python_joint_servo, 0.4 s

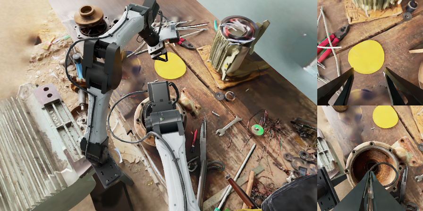R joints 64 135 134 -58 1 2, 259 244 155, 25 45 -86, 88 -47 0, 5. L joints 33 128 116 -63 25 56, 455 476 114, 43 -23 -87, -46 -89 1, 70. Camera 87 4 803, 26 36 -90, 81 -58 0
right.servo_j([1.110, 2.351, 2.333, -1.013, 0.016, 0.027])
right.gripper.move(0.005)
left.servo_j([0.567, 2.240, 2.023, -1.093, 0.434, 0.982])
left.gripper.move(0.070)

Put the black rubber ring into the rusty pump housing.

right.servo_j([1.119, 2.431, 2.251, -0.888, 0.021, 0.026])
right.gripper.move(0.000)
